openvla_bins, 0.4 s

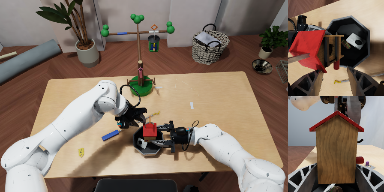R 38 174 948, -100 -1 3, 3 -82 57, 50. L -10 120 941, 51 50 70, -86 28 42, 36. Camera 974, -1 -57 -82

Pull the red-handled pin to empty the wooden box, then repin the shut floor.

128 128 128 128 128 128 28 133 132 137 130 127 126 111
